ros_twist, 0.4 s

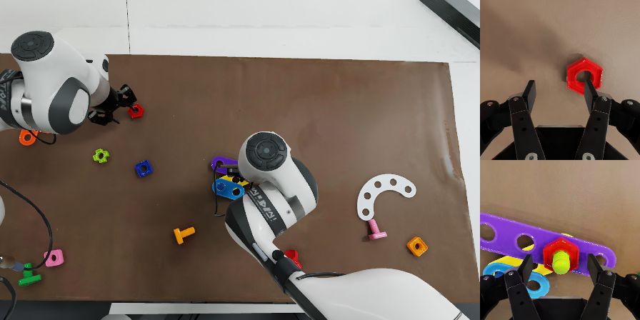R 528 -34 37, -1 2 -100, 0 -100 -2, 74. L 715 365 40, 0 0 -100, 68 -74 0, 59. Camera 459 14 760, 15 -2 -99, 0 -100 2

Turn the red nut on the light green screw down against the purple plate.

right_twist: {linear: {x: 0.001, y: 0.001, z: 0.001}, angular: {x: 0.00, y: 0.00, z: 1.96}}
right_gripper: {position: 0.074}
left_twist: {linear: {x: 0.000, y: 0.000, z: 0.000}, angular: {x: 0.00, y: 0.00, z: 0.00}}
left_gripper: {position: 0.059}
